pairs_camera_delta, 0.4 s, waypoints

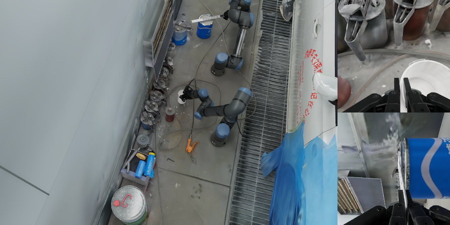R 551 -1013 3066, -96 23 -16, -4 46 89, 3. L 111 -144 2683, -61 6 79, 46 -79 41, 7. Camera 2482, 2 -45 -89

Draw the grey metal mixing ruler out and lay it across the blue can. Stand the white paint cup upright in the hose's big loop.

R: position x=+0 y=+4 z=+8 rotation rx=-0.3 ry=+0.0 rz=+0.1 grip=-3 | L: position x=-3 y=+35 z=+21 rotation rx=+0.3 ry=-0.4 rz=-0.3 grip=-7
